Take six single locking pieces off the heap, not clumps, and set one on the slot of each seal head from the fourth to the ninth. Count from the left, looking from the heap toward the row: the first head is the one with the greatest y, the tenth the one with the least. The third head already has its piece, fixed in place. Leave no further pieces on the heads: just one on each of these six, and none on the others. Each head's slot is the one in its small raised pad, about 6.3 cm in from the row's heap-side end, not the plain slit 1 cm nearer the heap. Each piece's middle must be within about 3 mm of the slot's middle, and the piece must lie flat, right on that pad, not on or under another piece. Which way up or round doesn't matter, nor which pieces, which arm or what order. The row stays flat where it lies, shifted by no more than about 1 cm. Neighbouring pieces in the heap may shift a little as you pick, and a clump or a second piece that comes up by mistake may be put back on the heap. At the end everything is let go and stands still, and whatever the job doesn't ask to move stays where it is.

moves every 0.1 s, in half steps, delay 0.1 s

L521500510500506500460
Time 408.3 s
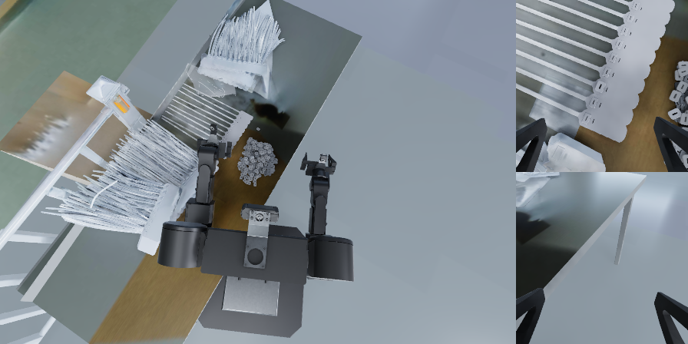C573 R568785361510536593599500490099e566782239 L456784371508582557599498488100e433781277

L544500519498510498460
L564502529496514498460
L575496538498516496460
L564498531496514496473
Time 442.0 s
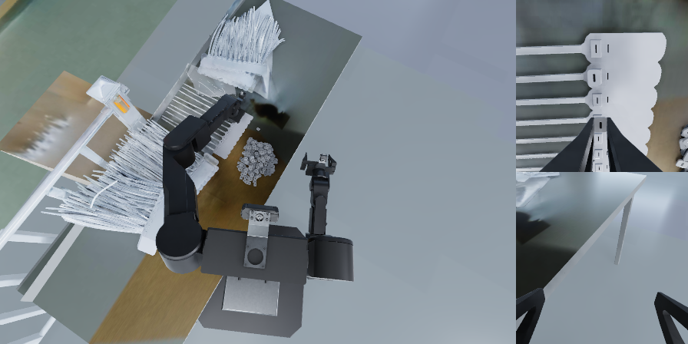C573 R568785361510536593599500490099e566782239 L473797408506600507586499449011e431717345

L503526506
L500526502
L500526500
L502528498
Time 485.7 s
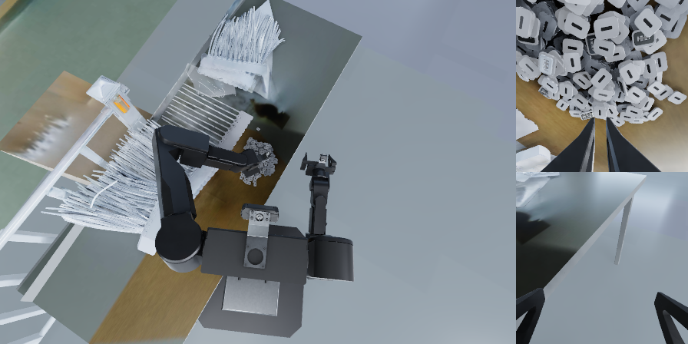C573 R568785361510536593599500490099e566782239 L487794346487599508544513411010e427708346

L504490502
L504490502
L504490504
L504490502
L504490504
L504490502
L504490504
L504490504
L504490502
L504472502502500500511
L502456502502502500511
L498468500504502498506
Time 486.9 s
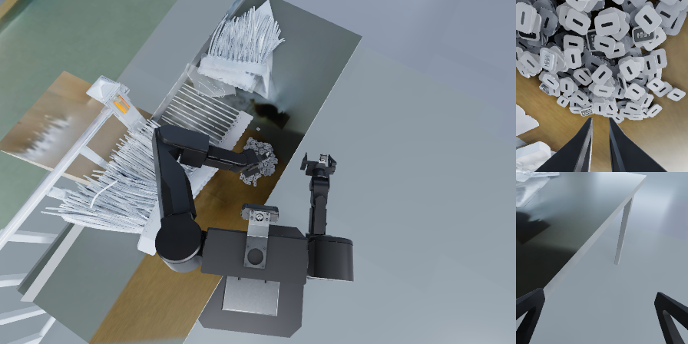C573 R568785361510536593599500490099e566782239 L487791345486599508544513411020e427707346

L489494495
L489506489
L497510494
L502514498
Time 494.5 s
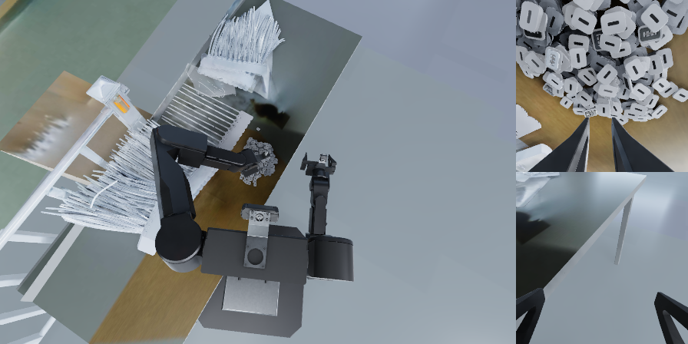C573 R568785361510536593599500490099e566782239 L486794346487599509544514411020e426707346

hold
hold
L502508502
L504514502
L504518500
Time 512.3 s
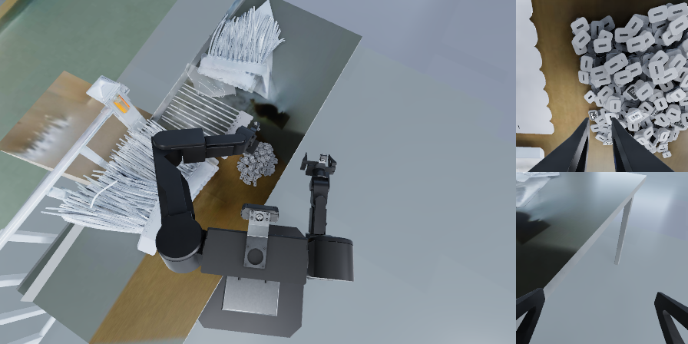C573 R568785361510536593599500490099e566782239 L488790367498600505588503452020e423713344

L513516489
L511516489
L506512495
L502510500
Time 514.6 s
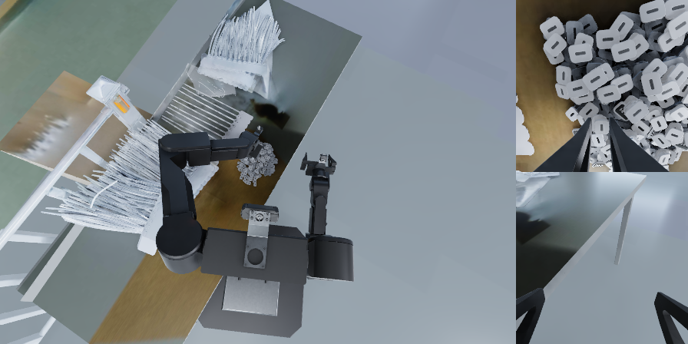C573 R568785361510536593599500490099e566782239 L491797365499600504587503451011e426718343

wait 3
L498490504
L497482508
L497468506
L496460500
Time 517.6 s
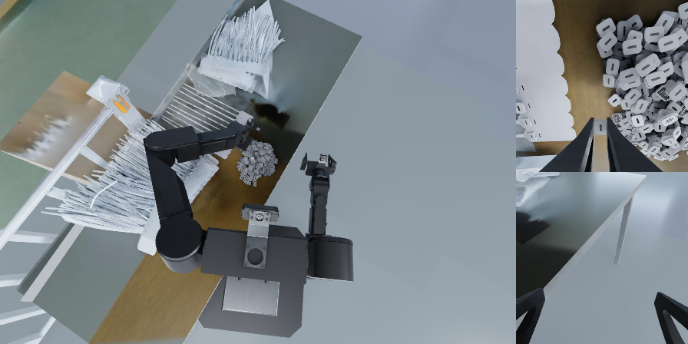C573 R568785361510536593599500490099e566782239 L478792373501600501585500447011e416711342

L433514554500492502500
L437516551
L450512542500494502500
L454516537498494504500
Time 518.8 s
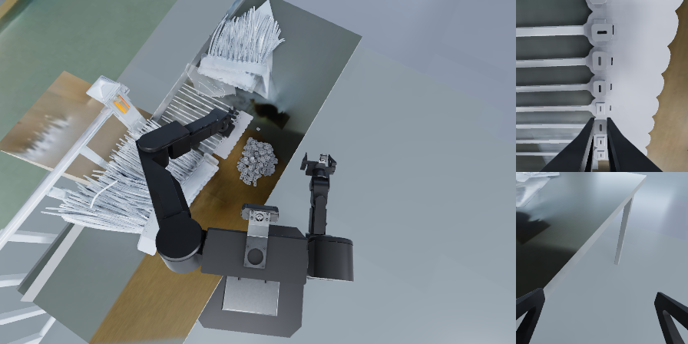C573 R568785361510536593599500490099e566782239 L460796389500600502586501450011e412711340

L504530496
L505532491
L505536489
L505536491
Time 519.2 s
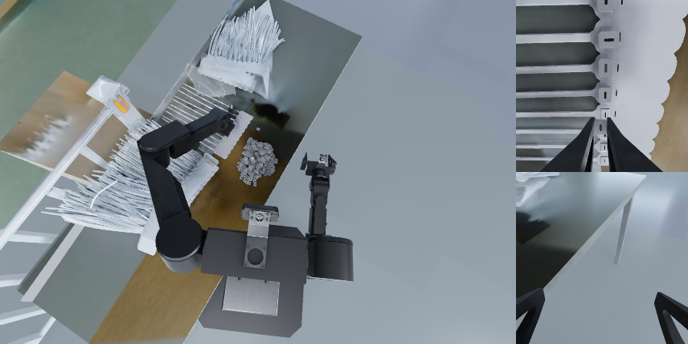C573 R568785361510536593599500490099e566782239 L461797390500600502586501450011e413711340

L503532492
L501526490e506522497
L501524490
L505524487
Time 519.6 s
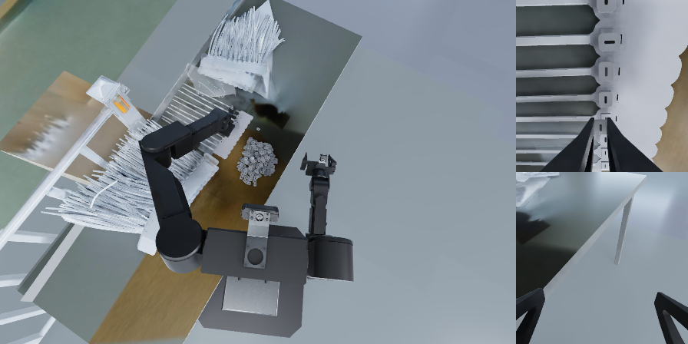C573 R568785361510536593599500490099e566782239 L461799390500600502586501449011e413712340

L503520490
L503520492
L503520492
L503520492
L503520492
L503520492
L503516492
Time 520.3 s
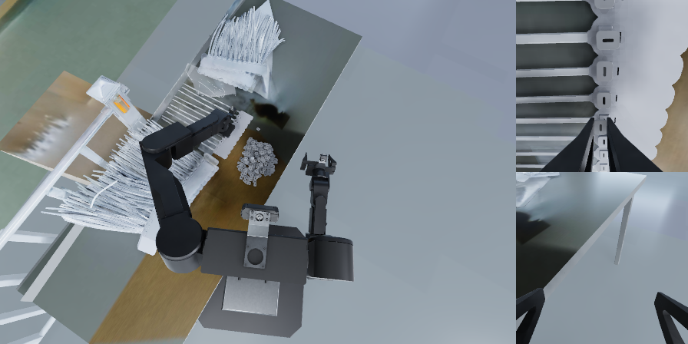C573 R568785361510536593599500490099e566782239 L461800389500600501586501450011e413713340

L502508496
hold
hold
L500502500500502500524
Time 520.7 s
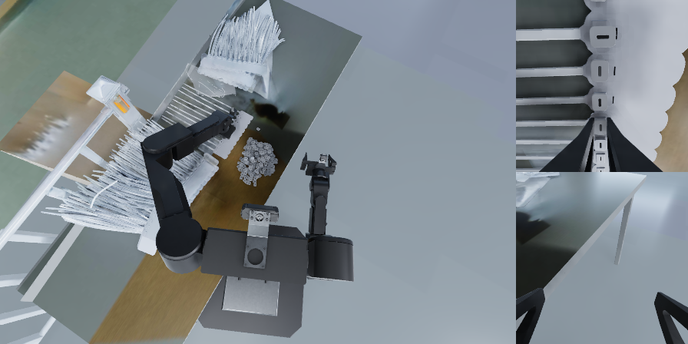C573 R568785361510536593599500490099e566782239 L461801389500600500586501450011e414714340

L500502500500502500524
L500502500500500500512
hold
hold
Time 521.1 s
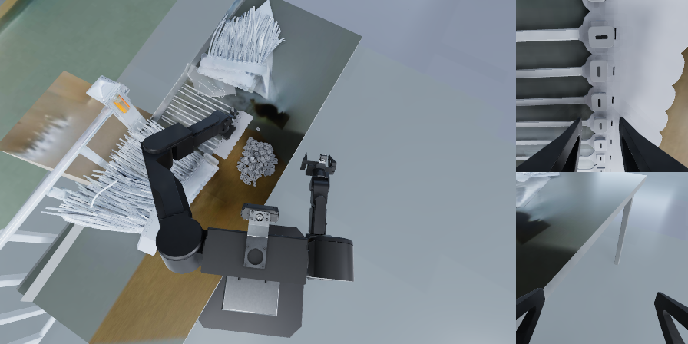C573 R568785361510536593599500490099e566782239 L461801389500600500586500449034e412714340

hold
L498486500502500498500
L498472498
L498452498511500493500
L496436496523500487500
L493436493528502483500
L501438492528504481500
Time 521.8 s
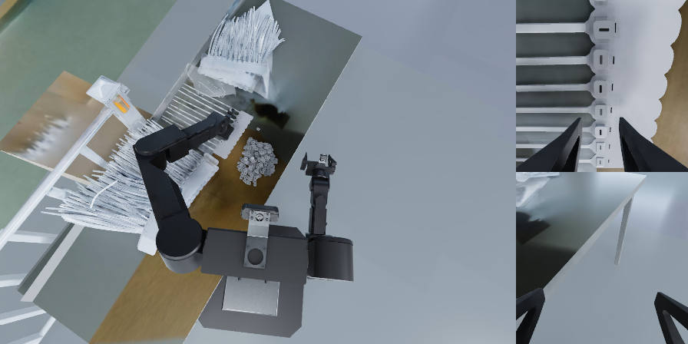C573 R568785361510536593599500490099e566782239 L460795388506599512587501451034e406712337

L505448487528506483500
L504458483528506483500
L500474484515504488500e463506472
L498494482e480510484
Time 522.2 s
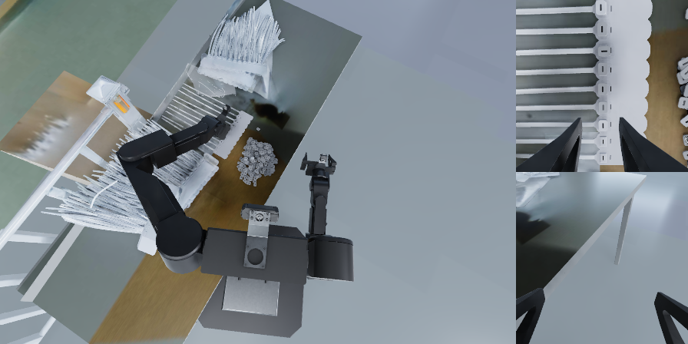C573 R568785361510536593599500490099e566782239 L460786388516594531586501449034e397711332

L503500488
L501494494
L501494494
L501494494
L501494494
L501494494
L501494494
L501494494
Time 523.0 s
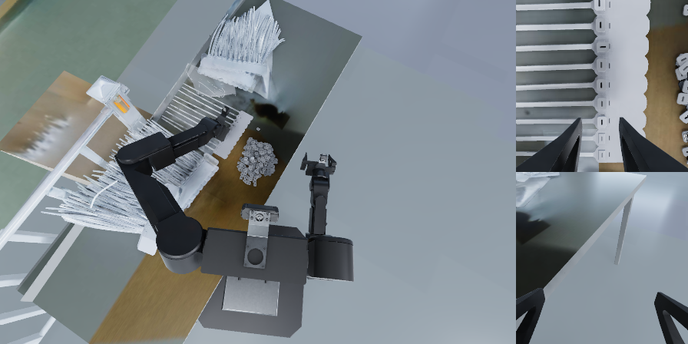C573 R568785361510536593599500490099e566782239 L461787387517594530586500449034e395712330

L498496496
L496496498
L496498500
hold
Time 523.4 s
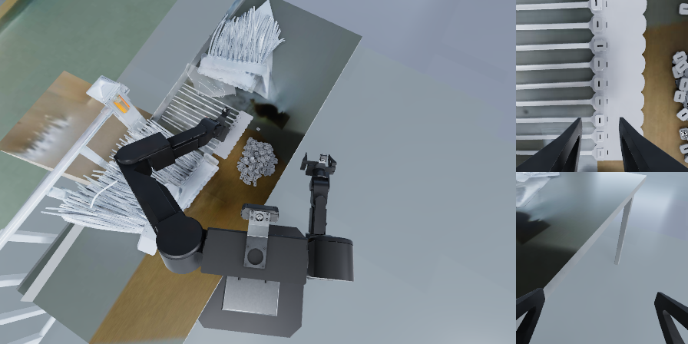C573 R568785361510536593599500490099e566782239 L461786387517594530586500449034e395712330

hold
hold
hold
hold
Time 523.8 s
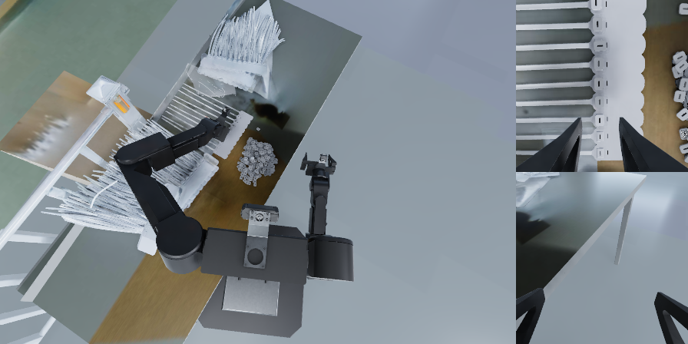C573 R568785361510536593599500490099e566782239 L461786387517594530586500449034e395712330

hold
hold
hold
hold
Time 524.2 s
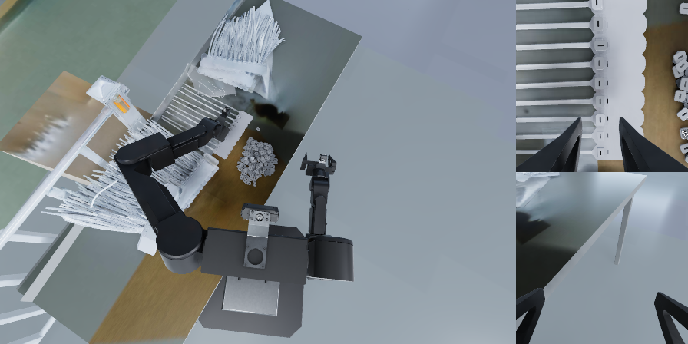C573 R568785361510536593599500490099e566782239 L460786387517594530586500449034e395712330

hold
hold
hold
hold
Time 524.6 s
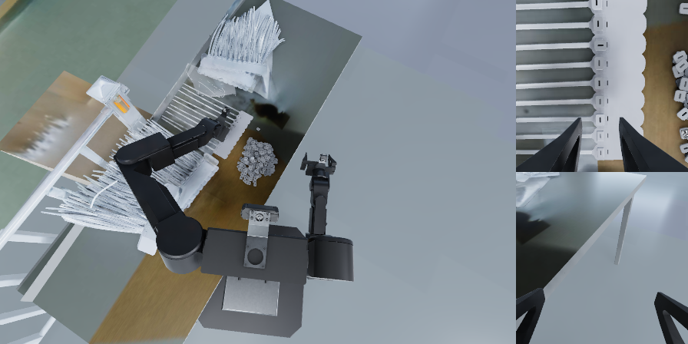C573 R568785361510536593599500490099e566782239 L460786387517594530586500449034e395712330

done
